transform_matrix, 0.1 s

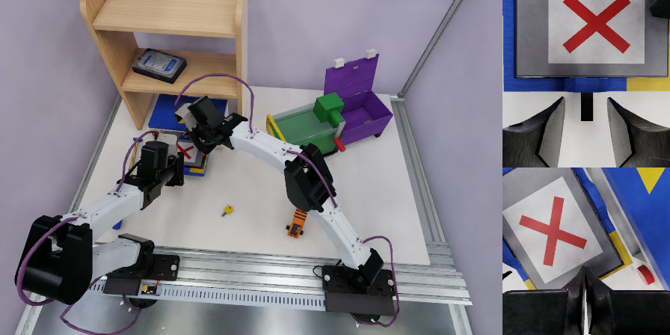R 372 191 94, 36 58 -73, 85 -52 1, 0. L 285 260 72, 76 -4 -65, -4 -100 1, 43. Camera -180 0 888, 52 2 -85, 6 -100 2
right matrix: 0.380 0.852 0.361 0.372 0.625 -0.524 0.578 0.191 0.681 0.006 -0.732 0.094; gripper: 0.000
left matrix: 0.647 -0.043 0.761 0.285 -0.020 -0.999 -0.039 0.260 0.762 0.010 -0.647 0.072; gripper: 0.043

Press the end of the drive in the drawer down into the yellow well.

right matrix: 0.377 0.854 0.359 0.370 0.629 -0.520 0.578 0.190 0.680 0.008 -0.733 0.097
left matrix: 0.676 -0.042 0.735 0.263 -0.004 -0.999 -0.054 0.261 0.736 0.034 -0.676 0.100; gripper: 0.042
